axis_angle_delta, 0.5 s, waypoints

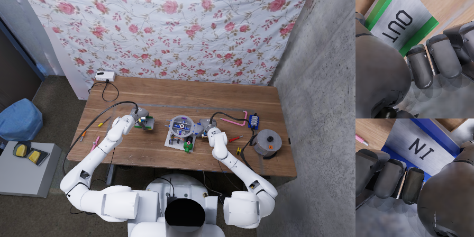R 521 -120 93, -1 1 -100, -98 19 1, 77, tips -70 -121 229, -69 -217 230, -21 -142 134, -1 -145 130, 17 -145 120. L 544 248 112, -1 21 -98, 100 -3 -1, 78, tips -88 124 216, -90 221 214, -35 150 115, -15 151 116, 7 157 113. Camera -93 26 1264, 51 0 -86, 5 -100 2

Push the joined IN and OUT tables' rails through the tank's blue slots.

right position: 1.2 -0.2 -0.1; rotation: -0.05 0.00 1.00 10.6; gripper: 3.5; thumb: 0.0 0.0 0.0; index: 0.0 0.0 0.0; ring: 0.0 0.0 0.0
left position: 0.0 0.0 0.0; rotation: 0.46 -0.05 0.88 0.1; gripper: 3.5; thumb: 0.1 0.0 0.0; index: 0.0 0.0 0.0
